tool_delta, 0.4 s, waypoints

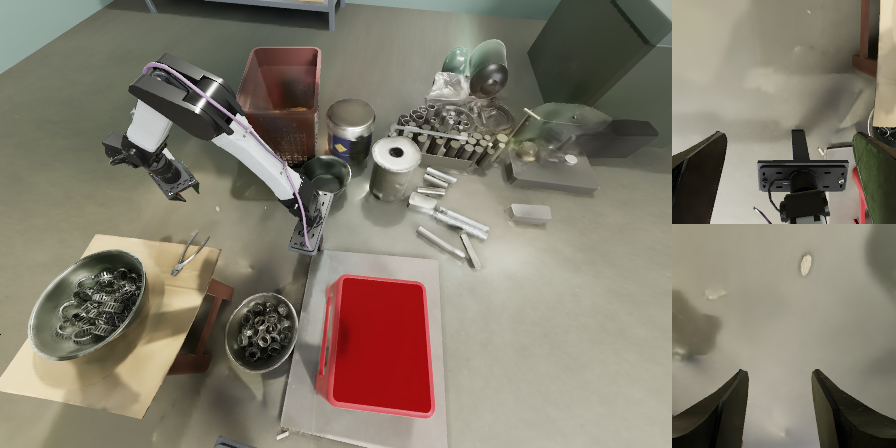R -482 623 446, -25 92 29, 76 -1 65, 43. L -492 300 -240, -45 89 12, 24 -1 97, 87. Camera 811, 0 88 47, 100 0 0

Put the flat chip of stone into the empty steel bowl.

R497536617492503520499 L500500500
